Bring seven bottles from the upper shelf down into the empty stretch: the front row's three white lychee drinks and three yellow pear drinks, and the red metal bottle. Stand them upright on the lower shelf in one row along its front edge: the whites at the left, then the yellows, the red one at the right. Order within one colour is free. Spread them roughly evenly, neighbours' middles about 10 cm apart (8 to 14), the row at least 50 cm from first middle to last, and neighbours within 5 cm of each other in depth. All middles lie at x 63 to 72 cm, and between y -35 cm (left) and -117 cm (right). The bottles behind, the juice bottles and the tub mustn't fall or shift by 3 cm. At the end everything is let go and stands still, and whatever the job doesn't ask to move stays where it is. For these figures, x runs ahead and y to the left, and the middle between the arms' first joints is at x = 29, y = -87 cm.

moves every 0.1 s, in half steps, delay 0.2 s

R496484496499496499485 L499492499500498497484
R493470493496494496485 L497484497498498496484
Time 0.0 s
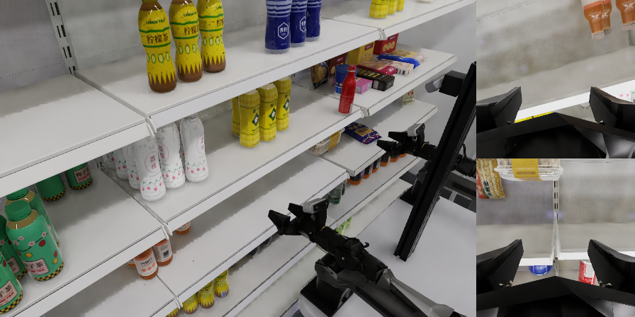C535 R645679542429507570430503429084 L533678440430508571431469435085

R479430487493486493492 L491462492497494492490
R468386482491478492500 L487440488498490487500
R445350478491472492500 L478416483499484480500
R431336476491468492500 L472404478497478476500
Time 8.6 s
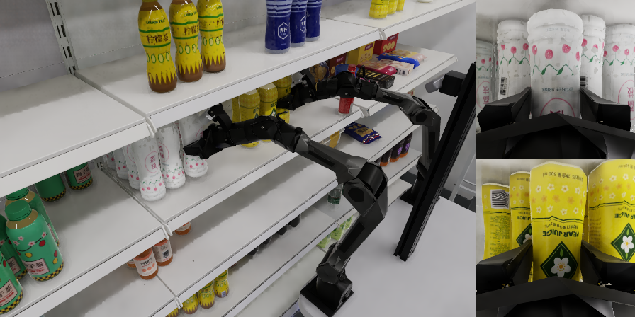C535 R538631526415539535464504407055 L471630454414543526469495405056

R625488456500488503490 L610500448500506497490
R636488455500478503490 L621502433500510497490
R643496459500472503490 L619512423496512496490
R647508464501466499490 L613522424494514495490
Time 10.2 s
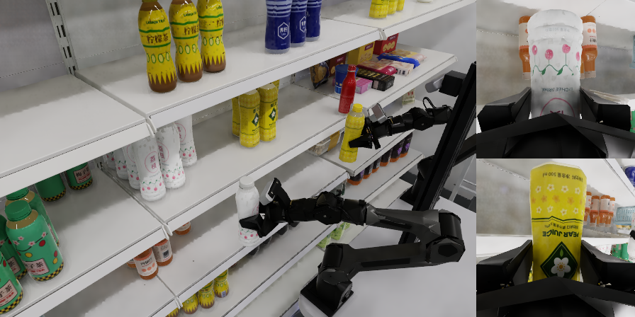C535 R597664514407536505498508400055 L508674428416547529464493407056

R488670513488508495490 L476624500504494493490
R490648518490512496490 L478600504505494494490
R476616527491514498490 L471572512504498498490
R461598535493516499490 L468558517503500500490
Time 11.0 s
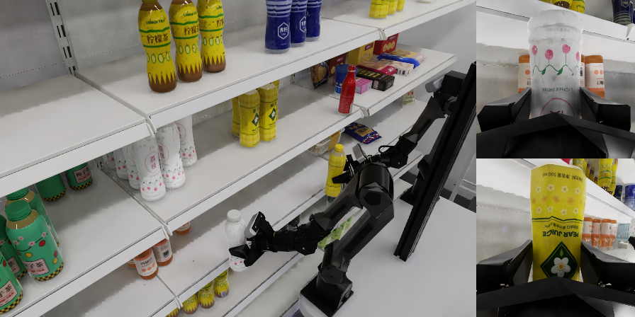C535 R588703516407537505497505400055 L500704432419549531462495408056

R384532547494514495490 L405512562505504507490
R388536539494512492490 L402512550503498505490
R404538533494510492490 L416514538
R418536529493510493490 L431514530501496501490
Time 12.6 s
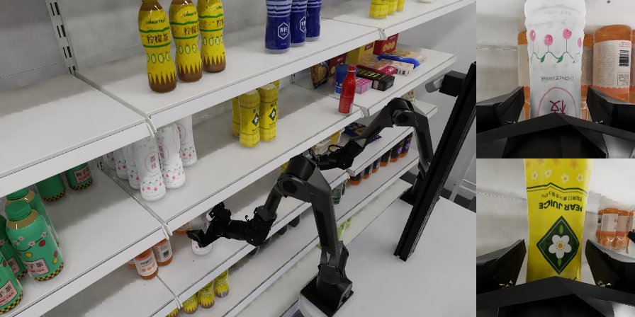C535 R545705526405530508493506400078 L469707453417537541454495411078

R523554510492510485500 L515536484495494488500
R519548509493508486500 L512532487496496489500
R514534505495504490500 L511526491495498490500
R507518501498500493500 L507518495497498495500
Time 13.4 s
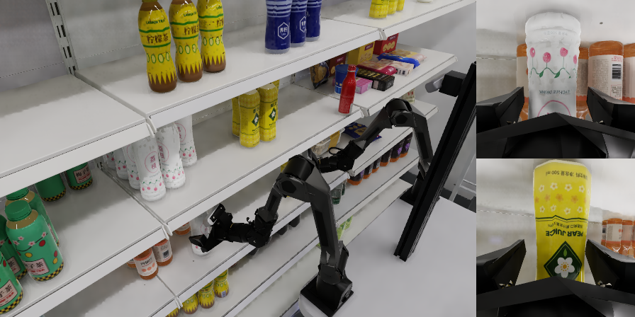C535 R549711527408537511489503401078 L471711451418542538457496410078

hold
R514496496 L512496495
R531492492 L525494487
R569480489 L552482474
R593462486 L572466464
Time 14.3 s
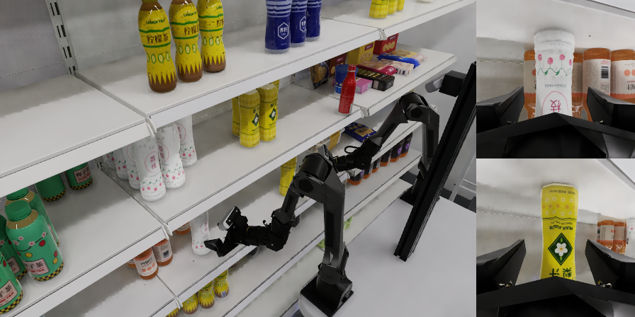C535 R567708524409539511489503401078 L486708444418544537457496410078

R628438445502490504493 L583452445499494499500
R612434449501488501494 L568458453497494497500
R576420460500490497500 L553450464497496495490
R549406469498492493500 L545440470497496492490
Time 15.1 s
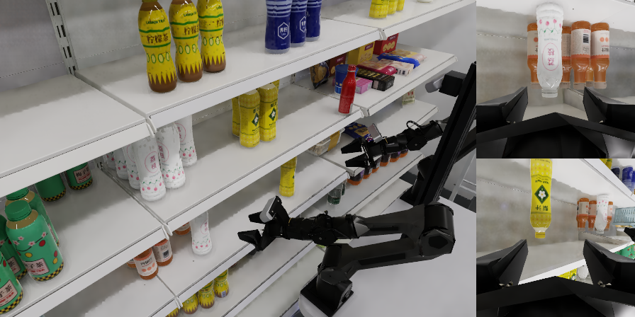C535 R596676512405533503498503400072 L508682431415539535460496408069

R456362480499494492500 L496356507497502492500
R435376480498494493500 L487358512495500493500
R394408487498496493500 L460374518497494495500
R362436493499496492500 L433394524497488492500
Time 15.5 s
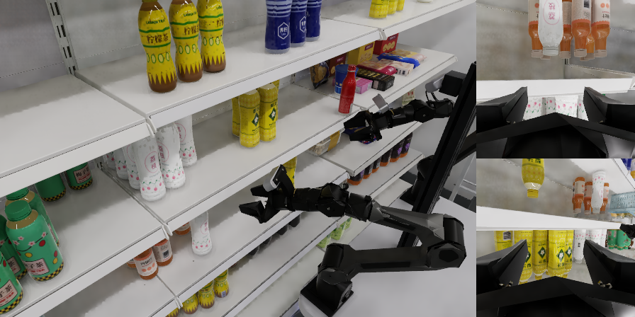C535 R592647509405532500501503400072 L509656432415538537459496409069

R337468497501498493500 L396426530497482492500
R324486499 L371444538497478492500
R330496502 L364468539495478493500
R343498502500500497500 L368482538496478496500
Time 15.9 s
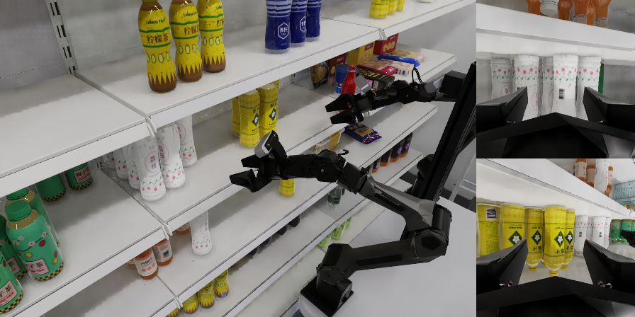C535 R572634509405532499502503400072 L500636436413538533464497407069

R383498503 L395494528494482498500
R415498502 L422494519496486499500
R453498501 L452494509496492502500
R477496499 L472496502496494502500
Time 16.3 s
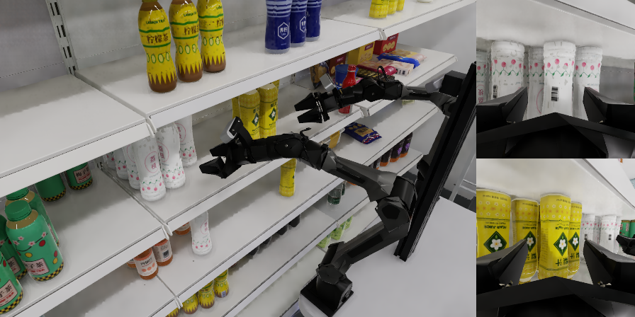C535 R548634509406534499502503400072 L481634442412542523473498404069

R491494498 L483498498494496500500
R496494499 L486496498496496502500
R496494499 L487498497494498500500
R496494499 L487500497494498500500
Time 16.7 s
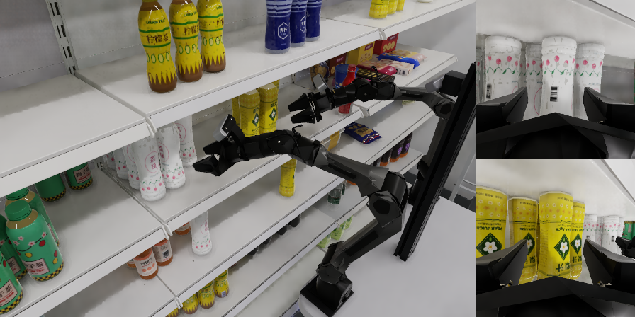C535 R545634510406535499502503400072 L478633443412542522475498403069

R496496499 L491502495494498500500
L494502495
L497500495
L498500496
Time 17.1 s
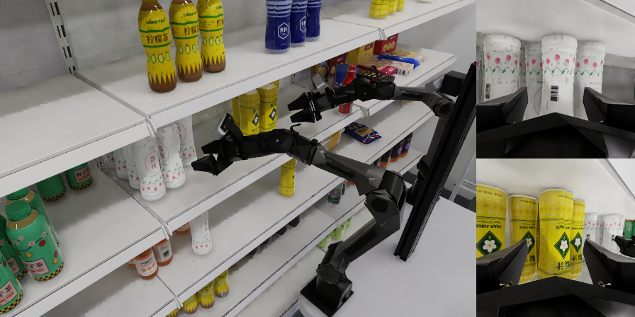C535 R544634510406534499502503400072 L477633443412542521476497403069

hold
hold
R482498500 L483500504
R465498501 L466500508
R438500501 L437500517
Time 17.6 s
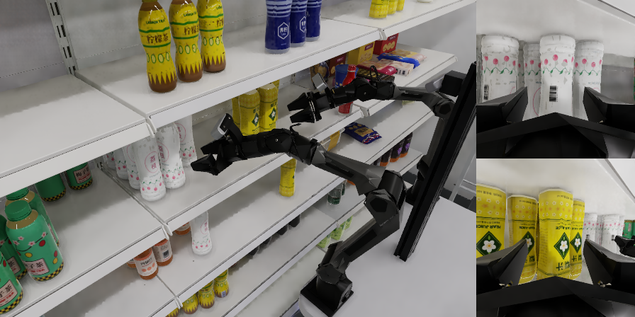C535 R544634510406534499502503400072 L477633443412542520476496403069

R419504501 L419498525
R423504499 L424494526
R436502500 L436492524504502504500
R457496500 L457486518506502505500
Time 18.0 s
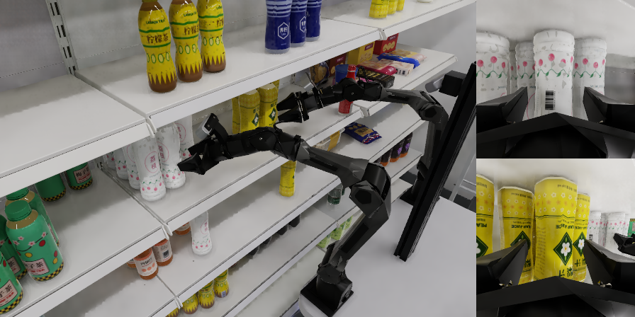C535 R533634510406534499502503400072 L466635445412544518477494403069

R472490499 L470482516506502505500
R484486500 L481478512507502507500
R491484498 L486478509507502507500
R497482497 L493478507509502505500
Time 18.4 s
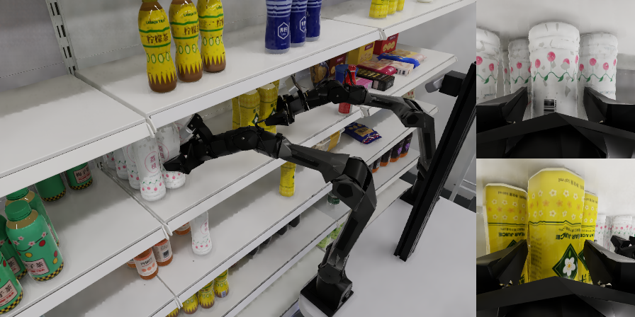C535 R524637510407536499503503400072 L458637447413545518477493403069

R501480499 L498478506509504505500
R504480498499500504466 L502476504506504505469
R507480498499500504466 L503476503506502505469
R510480498499500504480 L504476504507502507482
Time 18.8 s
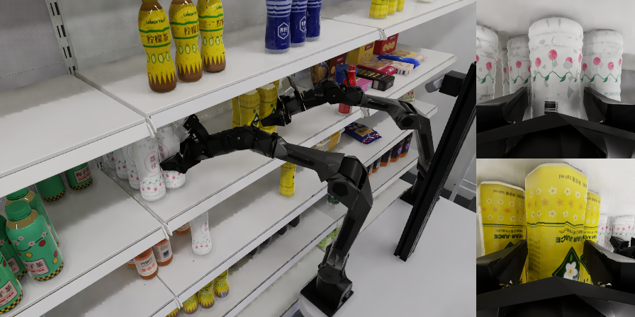C535 R521637510407536499503503400066 L456637448413545518477494403063

R508478499500500506485 L506476502507502507482
R508480499500500506485 L506476502506502505482
R508480499499500504485 L507478504506502505490
R510472498 L507470504506502505490
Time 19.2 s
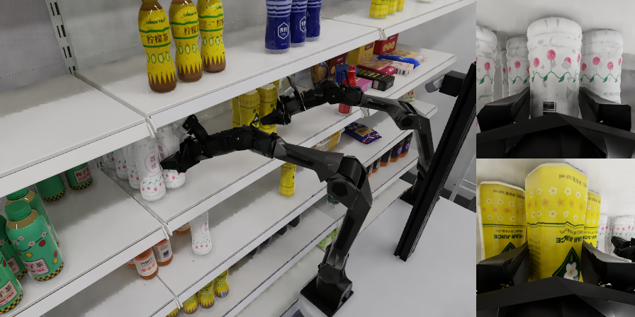C535 R521637510407536499503503400055 L455637448413546518476494403057

R510464498 L506462502506500505490
R510458498 L507454501505500507490
R507450498 L507448498505500507490
R506450500501500508490 L507448501503502508490
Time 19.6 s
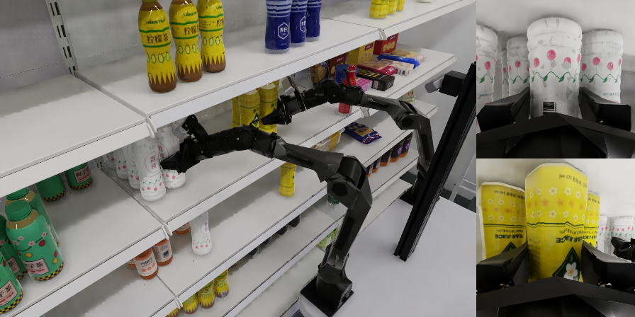C535 R522637510407538499503503400055 L456637448413546518476495403057

R506452500501500511490 L506450502504502511490
R506452500501500511490 L504450501504502511490
R506452500501500514490 L504450501505502512490
R506452500501500514490 L504450501504502514490
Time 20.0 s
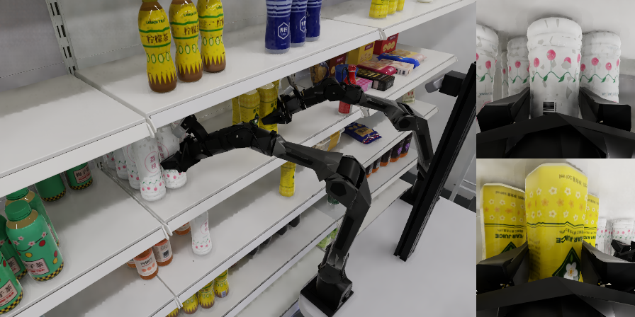C535 R522637510409540499503503400055 L456637448415549518477495403057

R504452498501500514490 L504450501504502514490
R504454498499500513490 L504454501504502514490
R504456498499500513490 L504462501504502511490
R504462498501500511490 L504472501502502510490
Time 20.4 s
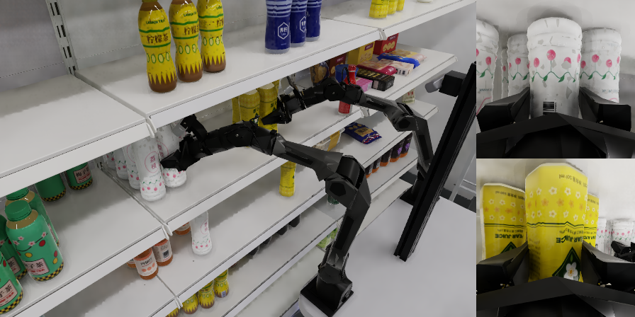C535 R522637510408540499503503400055 L456635448414548518477496403057

R504470498501500508490 L503480503502502507490
R504476498500500506490 L501490501
R504484498
R501492499
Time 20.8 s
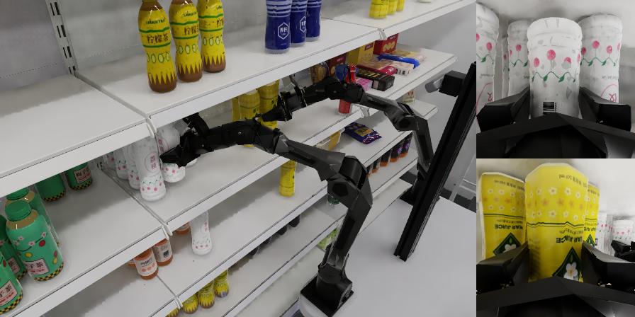C535 R522633510407537499503503400055 L456631448412544519477496403057

hold
hold
R499506499
R499506499
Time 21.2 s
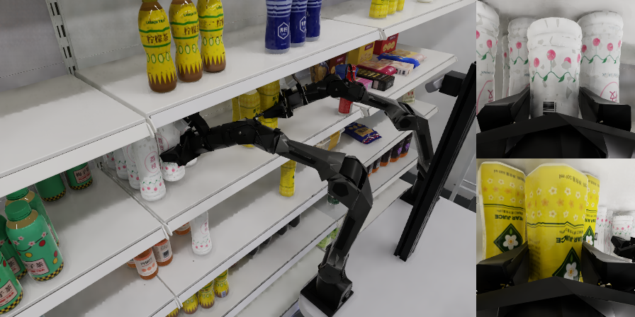C535 R522631510406535499503503400055 L456631448412544520476496403057

R499506499
R500506500
R499506501
R499506501
R499506501
R499504501
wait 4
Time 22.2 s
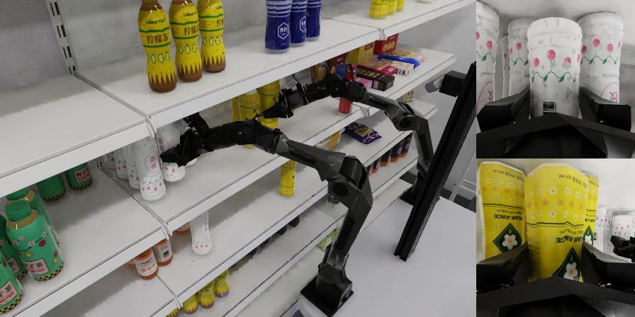C535 R523631509407535498503503400055 L456631448412544520476496403057

hold
hold
hold
hold
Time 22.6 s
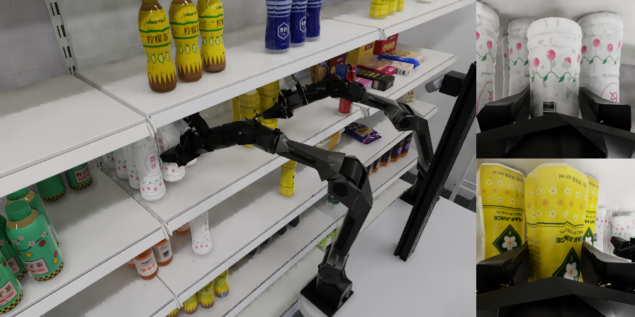C535 R522632509407536498503503400055 L456631448412544520476496403057

hold
R518498500 L514500496
R534496501 L528498493
R572490500 L560496484
R603478501 L585494476
R632472505499502507490 L611496462500502500490
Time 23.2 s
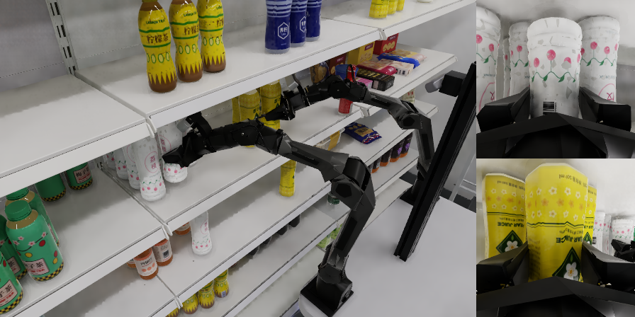C535 R526634509408538498503503400055 L459631447412544520476496403057

R645474511501502508490 L622500450499504499490
R654484516499504507490 L628508437496506496490
R657500522500506503490 L630514431495508493490
R657512522500508500490 L615530439495506490490
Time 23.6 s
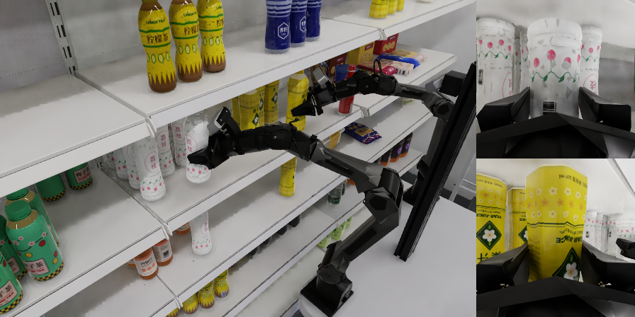C535 R548628510407536499502503400055 L478627440411540523474497403057

R654520522499508499490 L599542446495506490490
R643532523498510496490 L566572465495504488490
R632544523498510493490 L540594479495504485490
R598578522498510487490 L508632497495502482490
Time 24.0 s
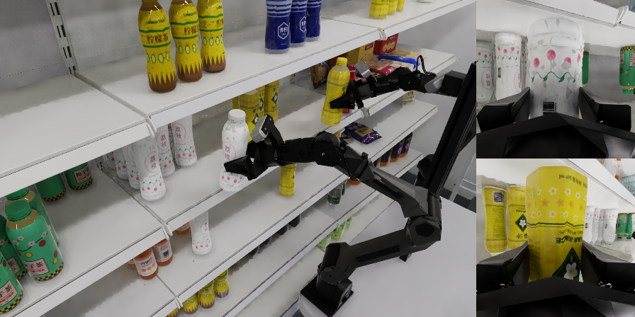C535 R578623513405530503498504400055 L500625428411537526470496405057

R567606524496510483490 L488658508496502480490
R527652524494510479490 L475672513499502483490
R504684525496510478490 L472676513499502483490
R490704526494510479490 L475674513499500486490
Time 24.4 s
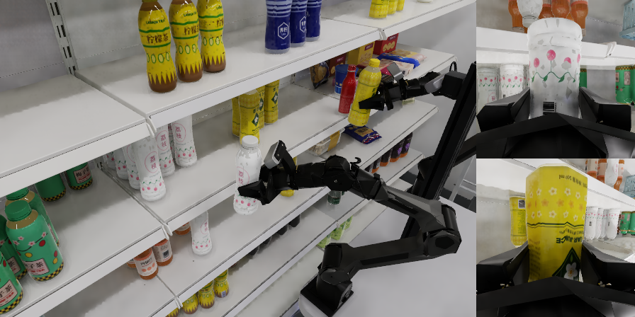C535 R601628516404528508492504400055 L506643425413541526469494405057

R489710528494510479490 L477672511501500487490
R490706529495510482490 L479672508503498487490
R495702530496512483490 L481672510501500487490
R499700528495512485490 L484662509502500486490
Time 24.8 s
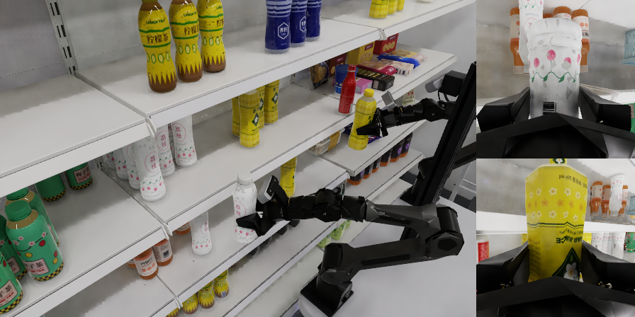C535 R605656519407535513488503401055 L505670425414545525468493405057

R500702530495512485490 L488648508502500486490
R503690527495512482490 L490620515502502489490
R507672525493510483490 L491598519502504491490
R497638527495510488490 L492578536502510494490
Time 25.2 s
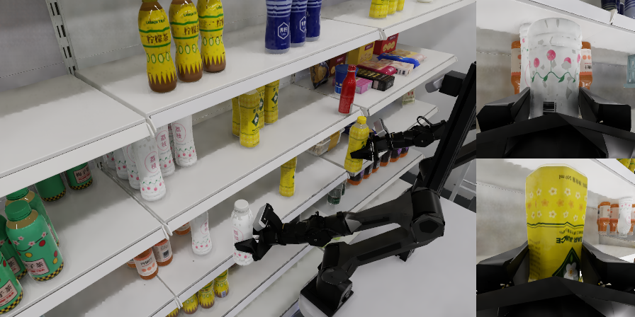C535 R607683523409537518482503402055 L505694426416548526467494406057

R489612530495510490490 L494568549501516496490
R467584540497512495490 L498552578501526496490
R451570553497514497490 L500540599501534499490
R426556560499512499490 L491532612501534499490
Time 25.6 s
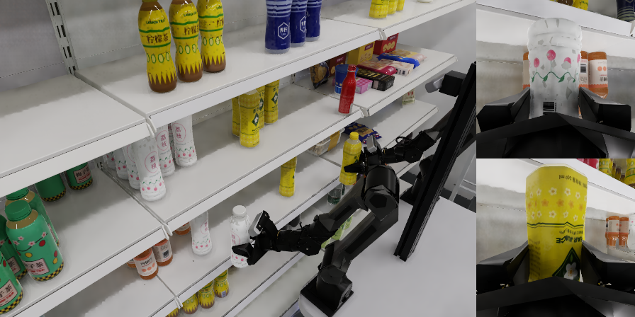C535 R605699528410538523477503403055 L503703433419547534459495409057

R405544565500512500490 L477528616501530501490
R397542556499508499490 L465526606500522500490
R398544546498504496490 L457528593501514499490
R414546536497504495490 L460528572500508497490
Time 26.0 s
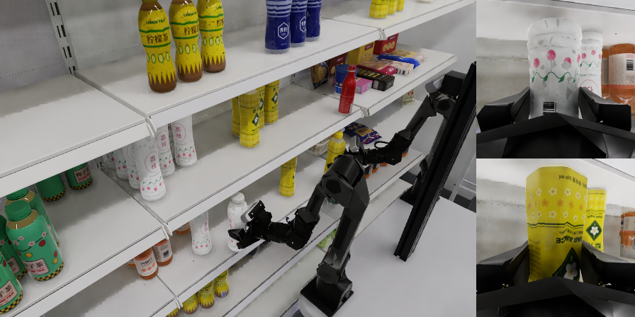C535 R591702537410534528472503404055 L501705452426544551442495419057

R428548530497502492490 L464528556498504496490
R448552523497502492490 L473528540498502496490
R462552519495502490490 L478532531
R478556513495504490490 L485540516498498493490
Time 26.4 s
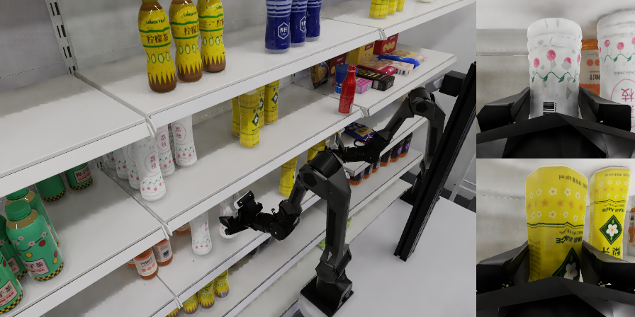C535 R574703543409530528472503404055 L494706465429541557436495423057

R491560508495502490490 L493544507497498495490
R502558504497502492490 L496540499497496495490
R506554502497502492490 L498534496
R509542502497502495525 L498524496500496497522
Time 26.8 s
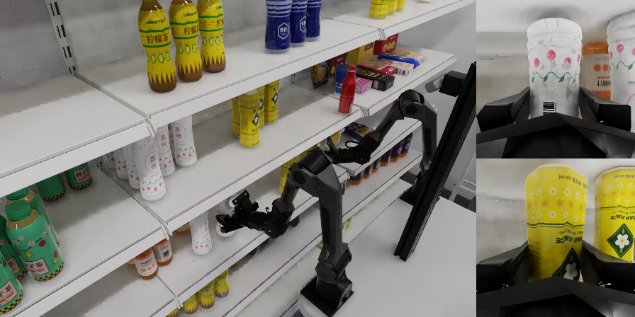C535 R569707544409532528472503404055 L492710469430542558435495424057

R509532502498502496525 L498518496500496497522
R511532502497504495517 L500516494498496496517
R524558497493502483500 L510542482491496486500
R528570495492502479500 L514552481488496484500
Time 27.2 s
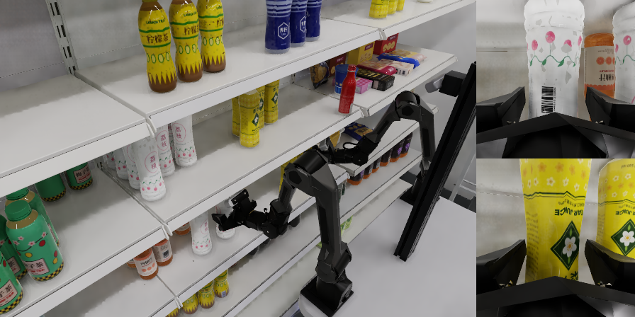C535 R566704545407525529471504404077 L490707471428536560435495424077

R528572495491502476500 L514554481488496484500
R527568497492502479500 L514552481488496484500
R523556499495502482500 L513546482491498486500
R514536499496502489500 L511532488492498491500
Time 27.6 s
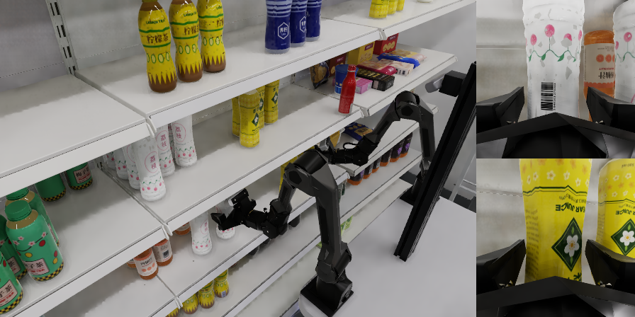C535 R567706545408527528471504404078 L490708470428536559435495424078

R507516501497502495500 L505516494497500495500
R504506501 L501506499
R501502501
hold
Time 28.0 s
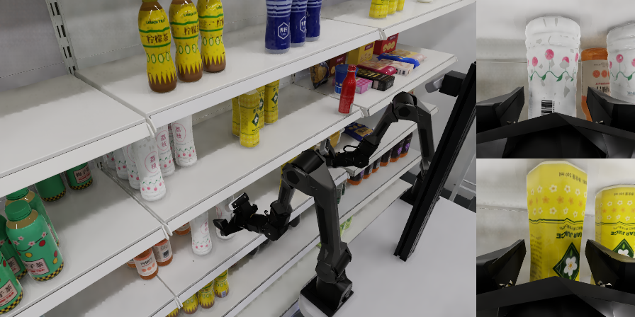C535 R569712545410533528471503404078 L491712469429542557436495424078

hold
hold
hold
hold
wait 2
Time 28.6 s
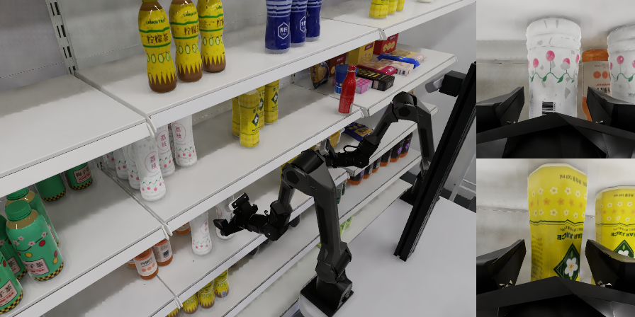C535 R569712545410533529471503404078 L491712469430542557435496424078

hold
R510496495 L512494489
R522494490 L524490479
R551486481500500497500 L551478452
R571472474 L570464433502498504500
R590460465500498500500 L568446405503488505500
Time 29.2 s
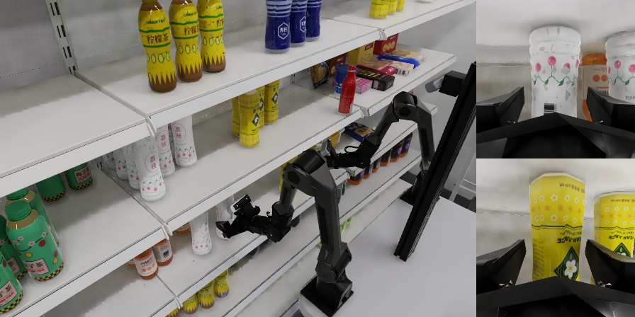C535 R572713544411535528471503404078 L494713466431545557435496424078

R598456459 L561438386503480505500
R608450451501496501500 L542436383502474504500
R614448443500494500500 L534448386500470500500
R606450444501492499500 L532452413498476496505
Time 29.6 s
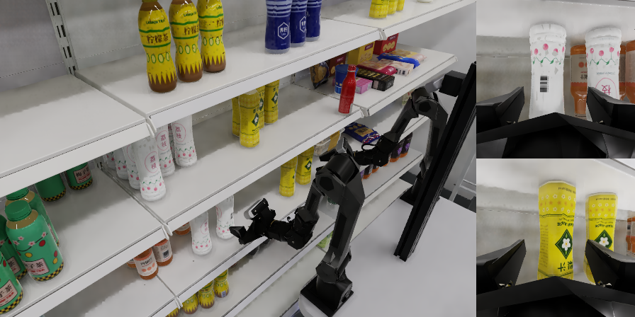C535 R587706539411536528470503404078 L505703452426541554439496421078

R596456449500492497500 L534454434497484495505
R578456463500496494500 L542434471497498492500
R568454472498498493500 L548412500495510490500
R556438491499504492500 L554386532494526492500
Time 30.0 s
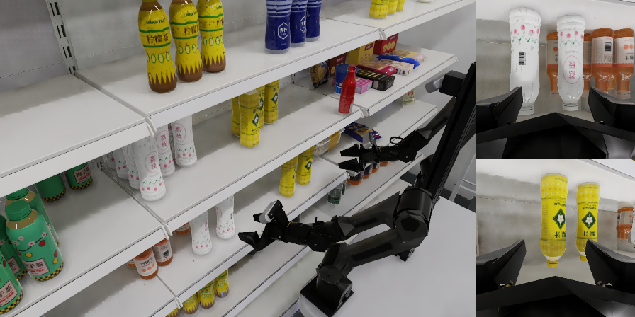C535 R604695532409533527472502404078 L511692438419538545450496414082

R552424508498508490500 L561374552494534492500
R541400526498514490500 L565366563495540493500
R536386537498518490500 L565364568494544495500
R532380542498520490500 L560364577493544496500
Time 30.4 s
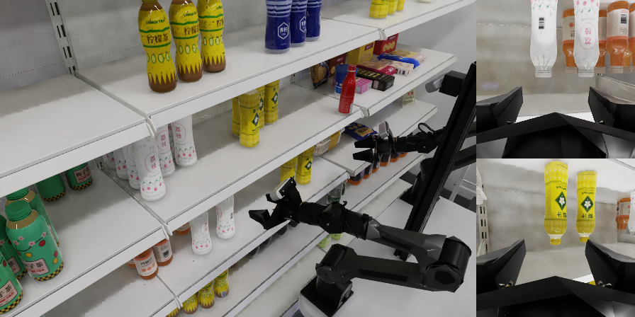C535 R614681530410532530469501405078 L520671442426538555439496421082

R531378543499522492500 L552366586493544496500
R524378540497520492500 L525388608491536495500
R517378539497518492500 L502406625491530495500
R503390532497512492500 L474436635491522495500
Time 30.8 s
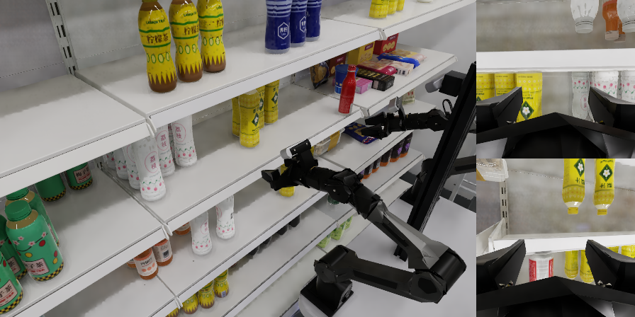C535 R620659536414532540458502409078 L529645453440537571422496437082

R493404526499506492500 L453456635493514496500
R481442518496502489500 L456480610493508496500
R475466516496498489500 L464488586496506499500
R475492513495498490500 L480492552
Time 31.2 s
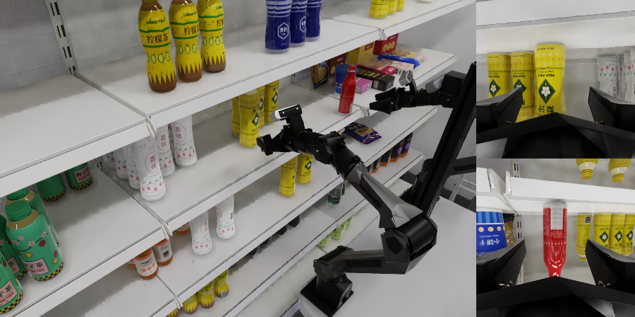C535 R624637540417529547451502413078 L526634472449541576416495446082

R478506513496498489500 L491490532
R478514510495498490500 L496492520
R478516513497500492500 L498494517
R478516513497500492500 L498494517
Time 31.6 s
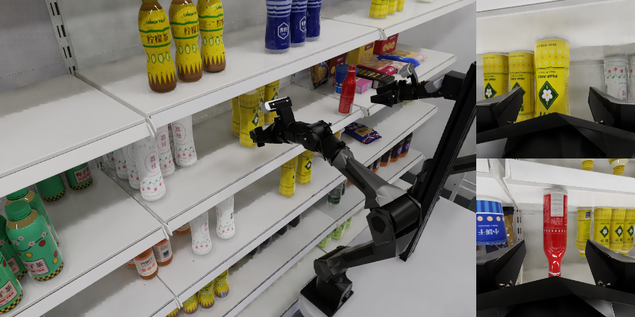C535 R624632540417531547452502413078 L522634479451544575415495447082

R477516511497498492500 L498494517
R482512508498498493500 L499496513
R490504505 L499498507
R496500502
